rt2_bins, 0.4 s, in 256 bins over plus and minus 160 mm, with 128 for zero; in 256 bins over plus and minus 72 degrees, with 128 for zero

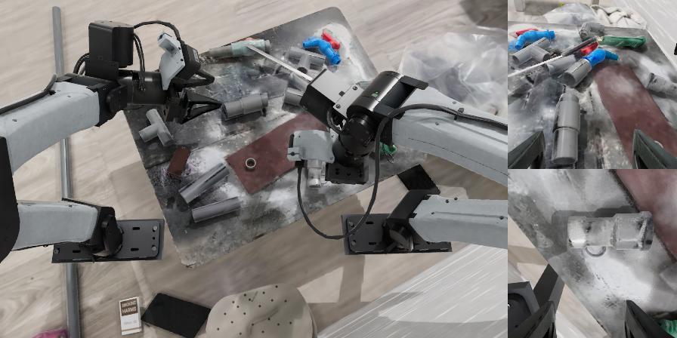R 114 -160 89, -3 0 -100, 99 -13 -3, 44. L 257 77 139, 17 -90 -40, -96 -24 13, 58. Camera -90 15 731, 31 -3 -95, -3 -100 2

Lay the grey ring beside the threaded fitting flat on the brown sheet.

0 129 128 126 128 128 129 142 143 128 135 105 119 125 102
